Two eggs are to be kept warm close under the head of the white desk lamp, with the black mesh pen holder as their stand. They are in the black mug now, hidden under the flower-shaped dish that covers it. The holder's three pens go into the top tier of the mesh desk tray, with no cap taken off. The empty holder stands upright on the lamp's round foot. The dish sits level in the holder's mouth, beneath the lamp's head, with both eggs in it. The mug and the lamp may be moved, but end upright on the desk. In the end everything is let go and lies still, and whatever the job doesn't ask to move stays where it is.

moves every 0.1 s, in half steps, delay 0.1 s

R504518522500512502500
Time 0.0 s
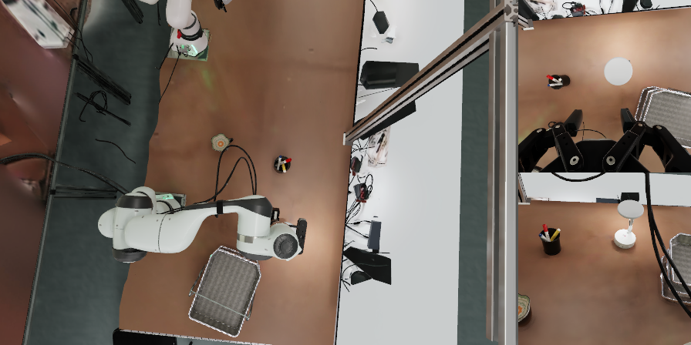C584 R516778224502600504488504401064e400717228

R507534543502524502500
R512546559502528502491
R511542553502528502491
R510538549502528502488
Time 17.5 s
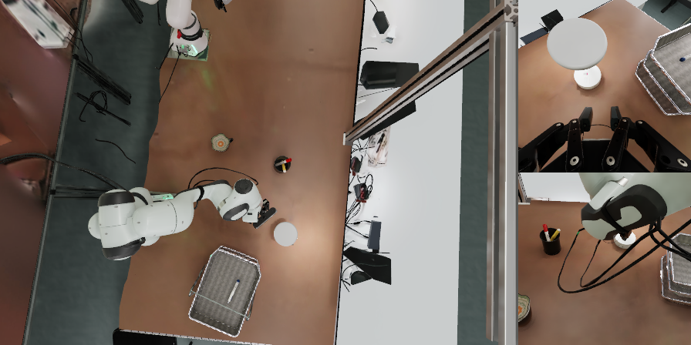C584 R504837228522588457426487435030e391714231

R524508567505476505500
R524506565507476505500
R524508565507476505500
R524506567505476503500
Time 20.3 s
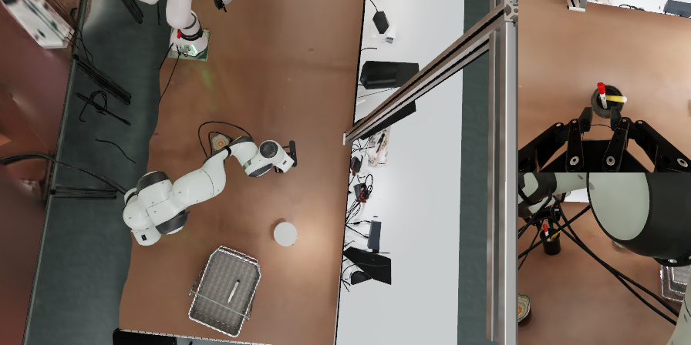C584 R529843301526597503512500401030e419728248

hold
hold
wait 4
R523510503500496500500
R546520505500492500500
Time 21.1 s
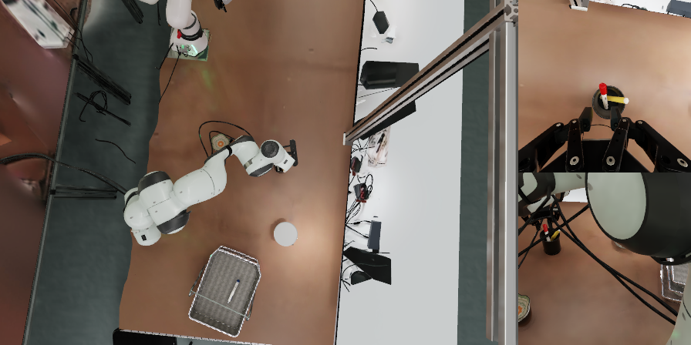C584 R530844302525597503514500401030e421729248

R562528505500490500500
R558528506500490500500
R538528508500494500500
R524534505
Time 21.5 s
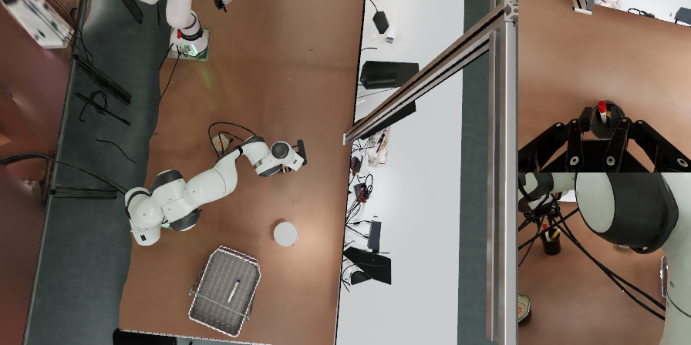C584 R541850303525597505520500402030e429736249

R511530504
R511518502
R506506499
R504504499
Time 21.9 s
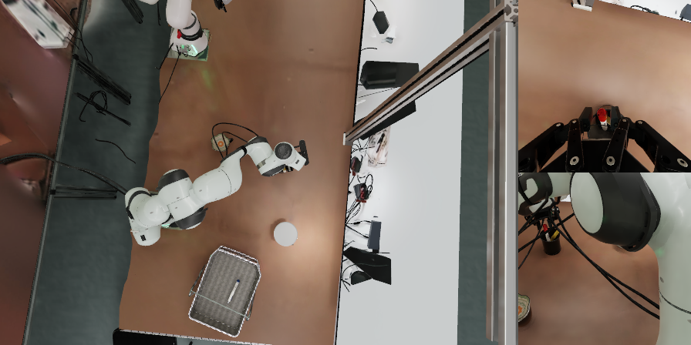C584 R543855303525597505521500402030e432740251

R504502499500498498469
R504502499500498498469
R502500500500500500471
R500500500500500500478
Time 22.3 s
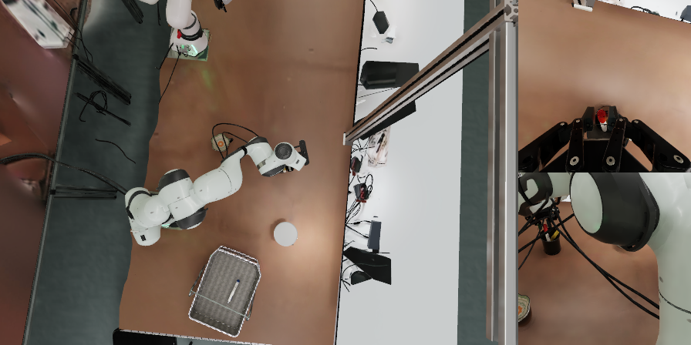C584 R543855303525597506522500402019e433740251

R500500500500500500484
R500500500500500500485
R513462503500500500485
R526422505
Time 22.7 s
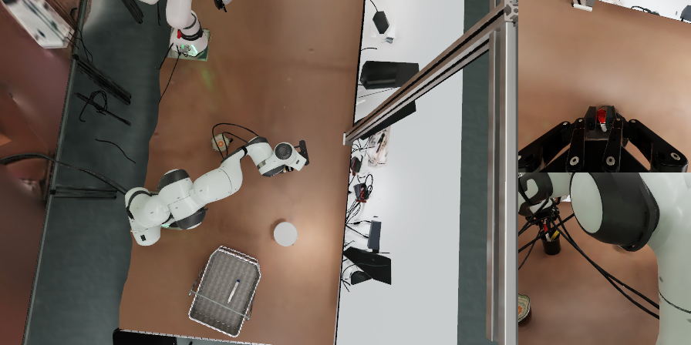C584 R544855303525597506521500402015e432740250

R530394506
R526402505
R526414507
R528414506
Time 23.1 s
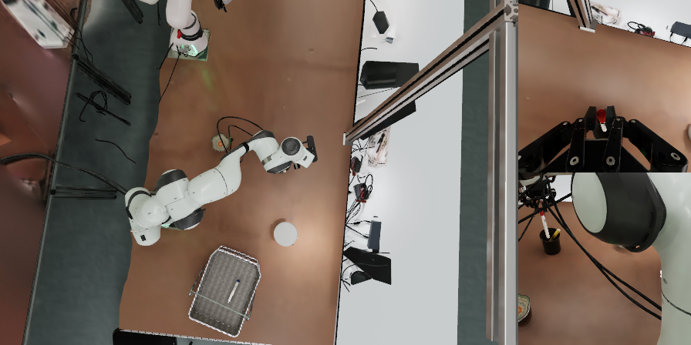C584 R550835304526597505521500402015e431739250

R517446505
R505488503
R498514502
R500504502
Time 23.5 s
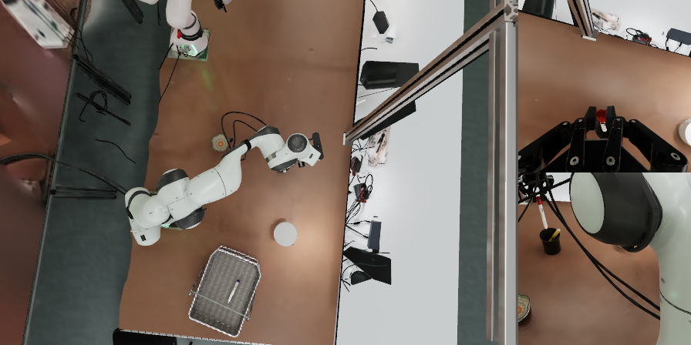C584 R553826305525597506521500402015e432739251

R500494500
hold
hold
hold
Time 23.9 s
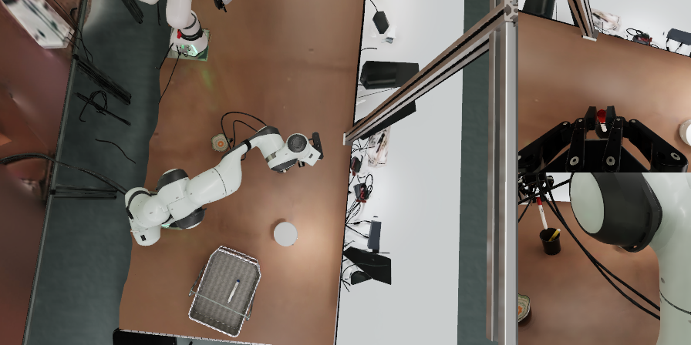C584 R553826305525597506522500402015e432739250

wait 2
R489486478498500502490
R478472453497498507490
R469464437498498509490
R467468441500498508490
R466484446500496508490
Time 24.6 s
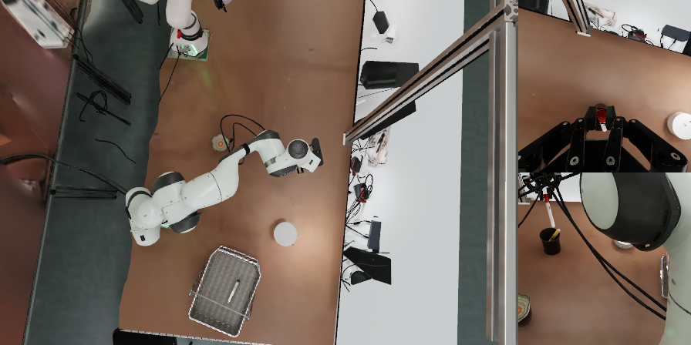C584 R549820296521598504522499402015e428735247

R466488444500496508490
R467490439498498509490
R467492439496498511490
R465496442496496511490
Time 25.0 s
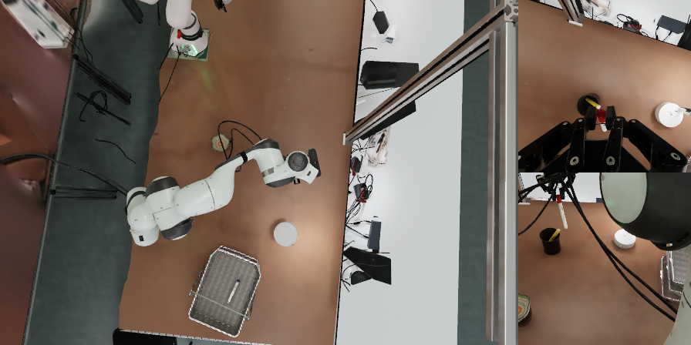C584 R543818283515599502524499403015e424730242

R469496439498496511490
R467498437498496509490
R467498439498496509490
R465500442498498509490
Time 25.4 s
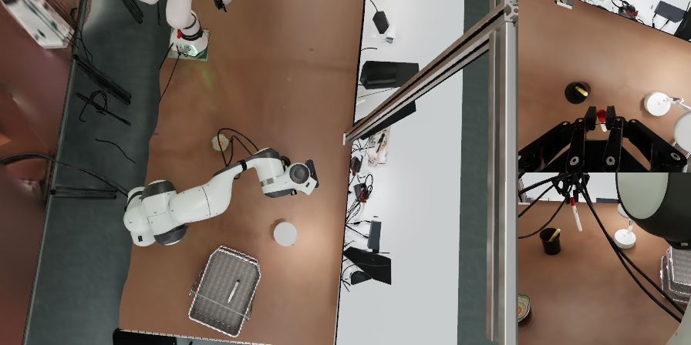C584 R536817270507600500526498403015e421728239

R465500440500498508490
R467500439500496508490
R467500439498496509490
R467498441498498509490
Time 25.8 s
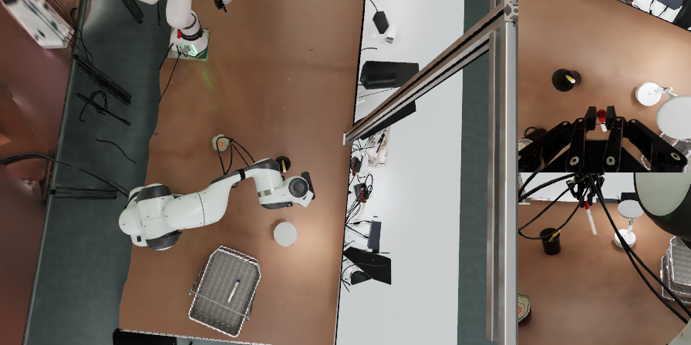C584 R530817257501600499528498404015e417725236

R467498441498498509490
R467498437498496509490
R467500437498496509490
R467500439498498509490
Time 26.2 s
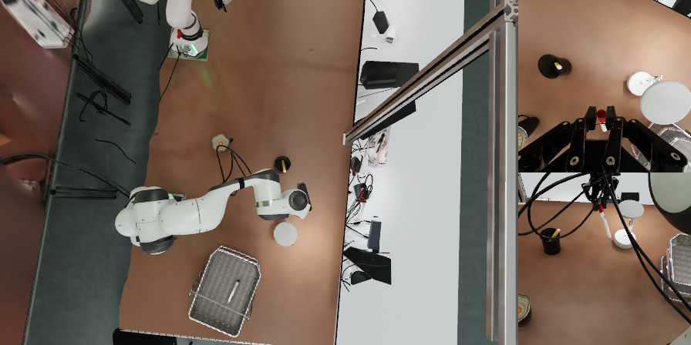C584 R523817244495600497529499404015e414723233

R467500439498498509490
R469500439496496509490
R467500437496496509490
R467500439498496509490
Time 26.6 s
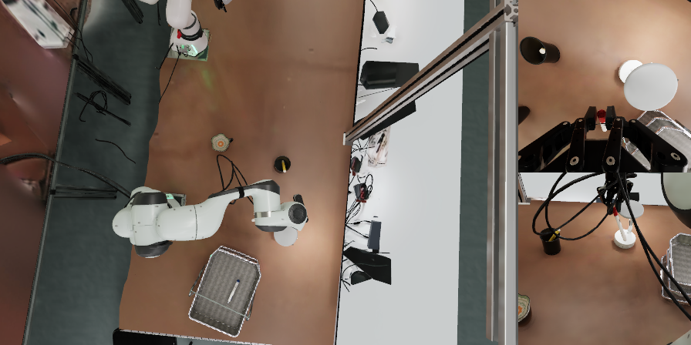C584 R517817231488599494531498405015e412722230

R467498437497496507490
R467498437497498507490
R467500439498498509490
R469500439498496509490
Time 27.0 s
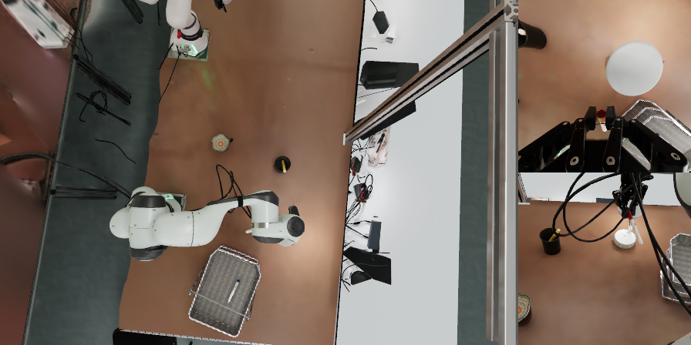C584 R510817218483598492532498405015e410721228

R469500439498496509490
R467498439498496509490
R467498437498498509490
R469498439496498509490
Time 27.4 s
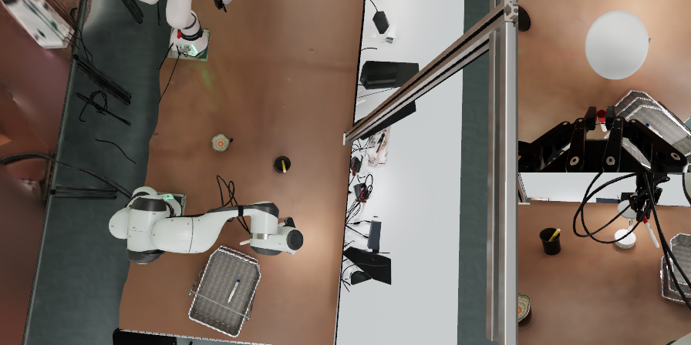C584 R504817205477597490534499406015e410721226

R467500441496496509490
R469500441498496509490
R469502437498496509490
R468502435498496509490
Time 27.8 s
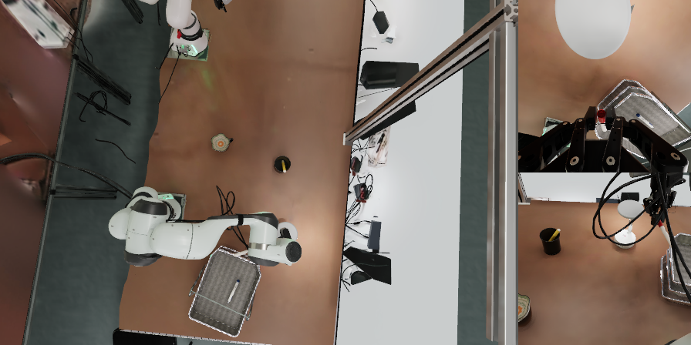C584 R498817192471595488536499407015e409721224

R469504441496496511490
R469508441496498511490
R471508439496498511490
R471512439498496509490
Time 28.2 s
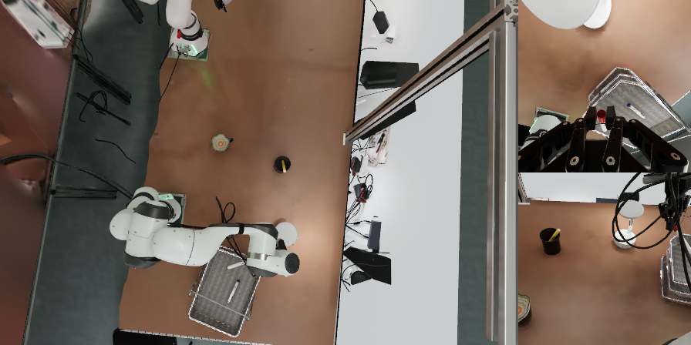C584 R491818179464592484538499407015e410721222

R471516441499496506490
R474528444499498506490
R475536446498498509490
R481544457498496509490
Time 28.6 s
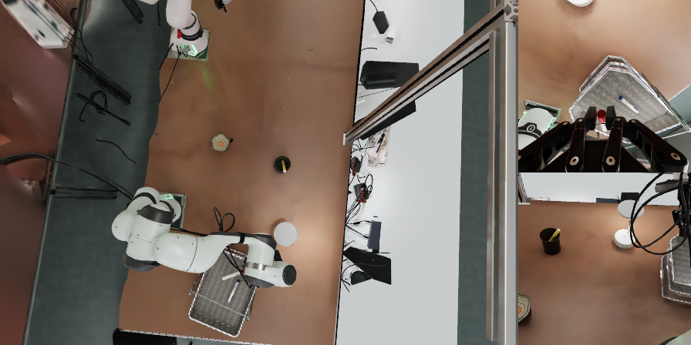C584 R485822166459590483539500408015e411723219

R483546467497496507490
R487546478
R491542488
R497528495
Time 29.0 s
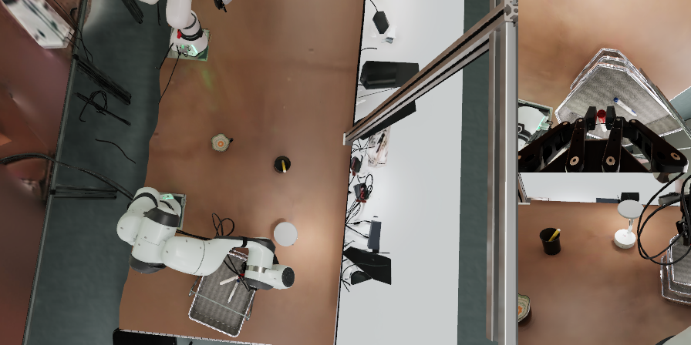C584 R482832160456588481540501408015e415725217

R495522497
R497520496
R496524499
R498520498
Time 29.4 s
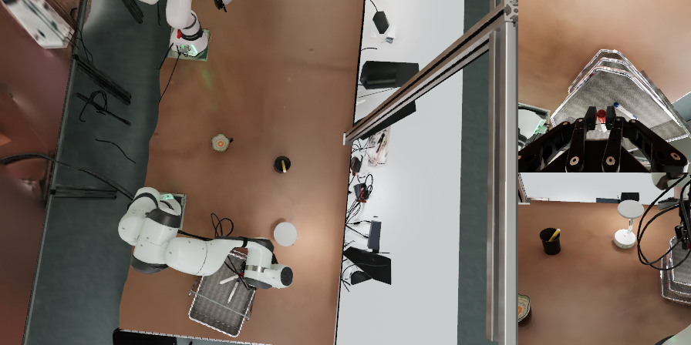C584 R481837160456588481540501408015e416726217

R498516498
R500510498
R500512498
R500512498
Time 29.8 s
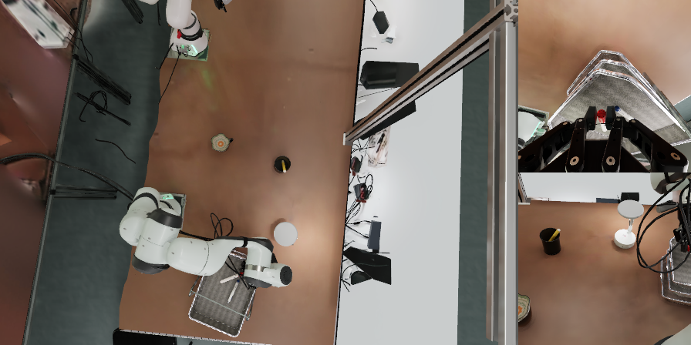C584 R481840160456588481540501409015e417726216

R498512498
R498508498
R500504500500500498516
R500502500500500498516
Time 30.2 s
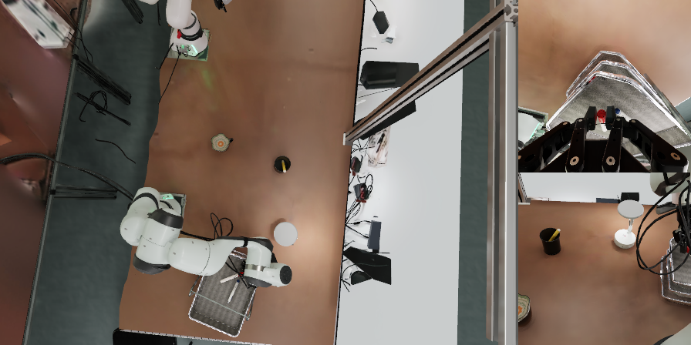C584 R481841160456588481540501408015e417727216

R498502500500500500516
R496500501500500500511
hold
hold
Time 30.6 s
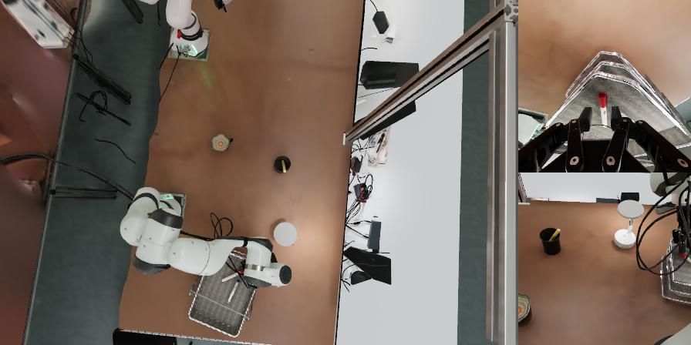C584 R481842160456588481540500408031e417727216

hold
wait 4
R507454503
R512408508
R518406529502494500500
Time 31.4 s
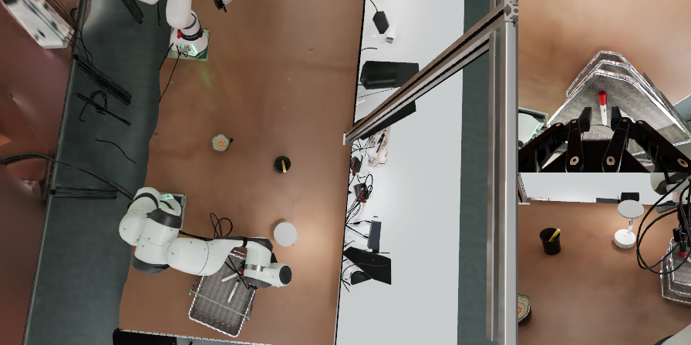C584 R482836160457588481540500408031e416726217

R522444548504490501500
R525492560504486501500
R525498560506484499500
R525496562505484497500
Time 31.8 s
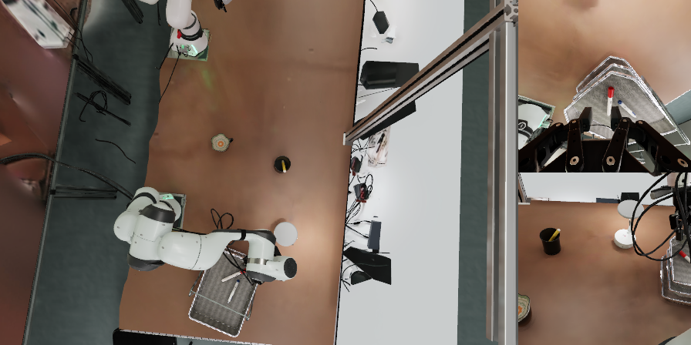C584 R487826170459589479548501412031e413723220

R522500565505484497500
R524504565505484497500
R523502563505484497500
R523500561505484497500
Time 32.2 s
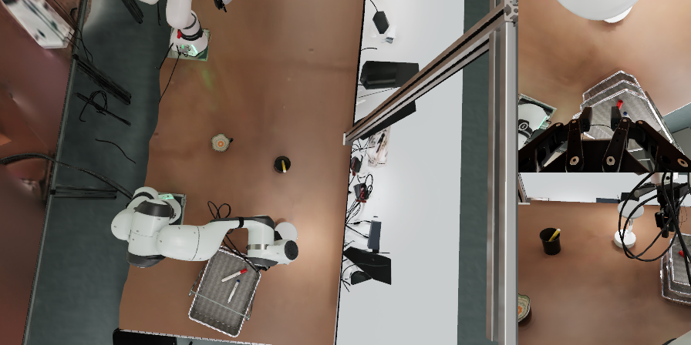C584 R492826183464590477559503419031e411722223

R524500565506486499500
R526502564506486499500
R527500562505484497500
R527500562505484497500
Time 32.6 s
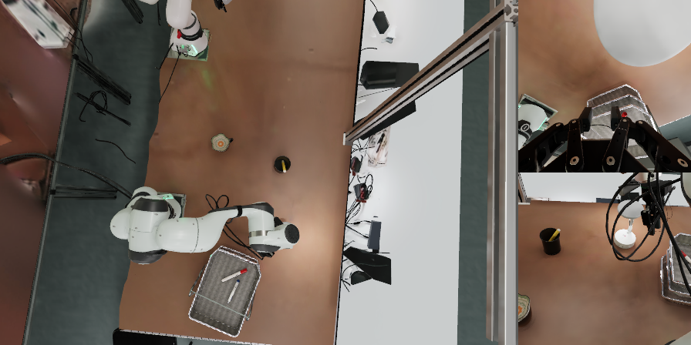C584 R497826196468592476568504427031e411721226

R524500565506484499500
R524502565506484499500
R527502562505484497500
R527502562504486497500
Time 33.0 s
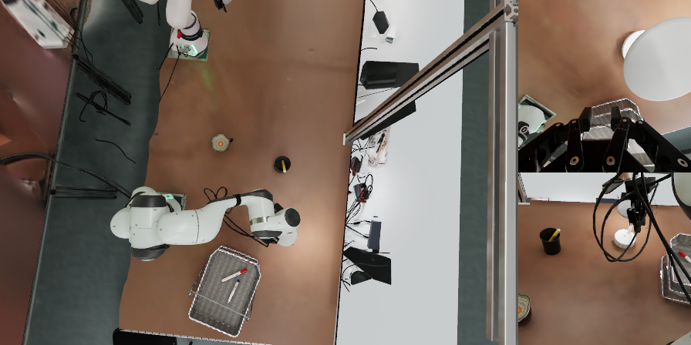C584 R502826210473593476576505436031e411721229

R527500562504486499500
R528500564506484499500
R527502562506484499500
R525500562506484499500
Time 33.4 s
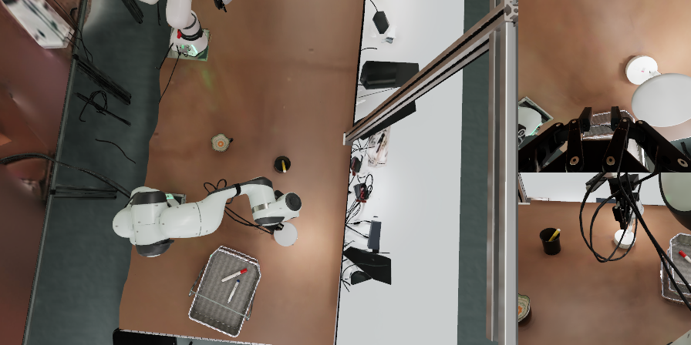C584 R508826223478594476584505445031e413722232

R526502566506484499500
R528504564505486497500
R527504562505486497500
R527506562504484499500
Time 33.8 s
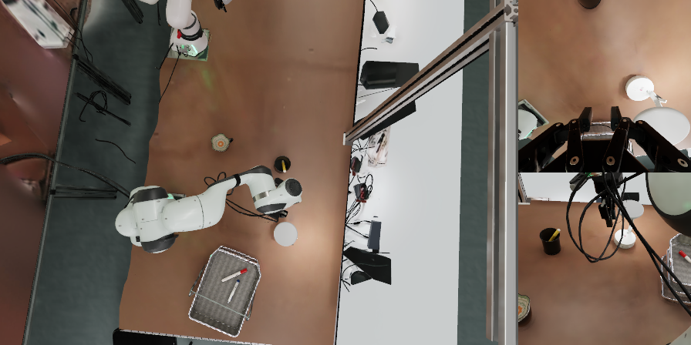C584 R513826236483596477589505456031e415724234

R528508564504484499500
R527510562504484499500
R527510560506484499500
R527512560505484497500
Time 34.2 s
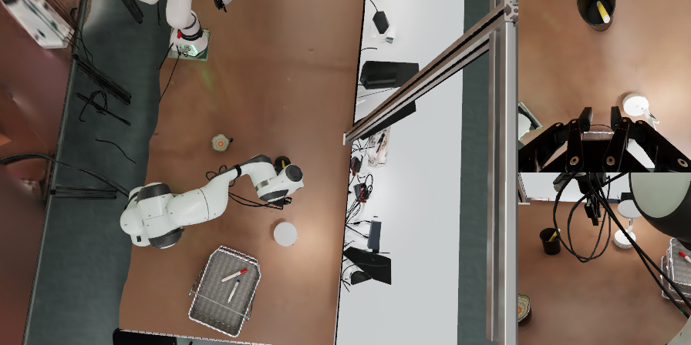C584 R518828250487597478594505467031e419726237

R527516562504484497500
R525520562504484499500
R527520560504484499500
R528522557505484497500
